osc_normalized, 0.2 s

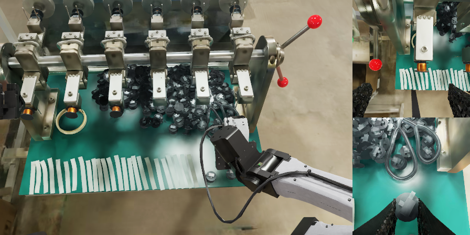R 267 -161 68, 65 2 -76, 5 -100 1, 25. L 277 351 296, 45 -2 -89, 1 -100 2, 94. Camera -76 4 841, 49 -3 -87, -5 -100 1

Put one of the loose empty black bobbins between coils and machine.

[0.019, -0.202, -0.032, 0.003, 0.040, -0.012, 0.78, 0.000, 0.000, 0.000, 0.000, 0.000, 0.000, -1.00]
